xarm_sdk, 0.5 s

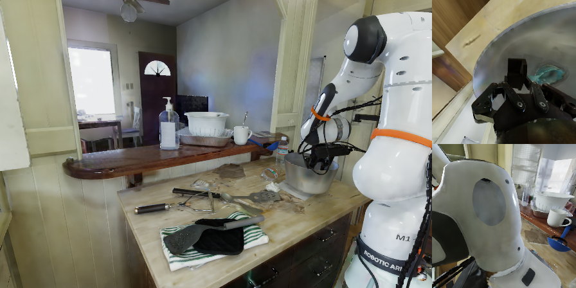R 306 -441 90, 5 -24 -97, 70 70 -14, 46. Camera 16 638 488, 64 -72 -26, -74 -67 3
arm.set_servo_cartesian([306.5, -441.1, 89.8, -171.8, 11.9, 136.7])
arm.set_gripper_position(464)

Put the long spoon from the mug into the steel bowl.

arm.set_servo_cartesian([303.5, -435.8, 88.6, -172.6, 12.1, 137.1])
arm.set_gripper_position(642)
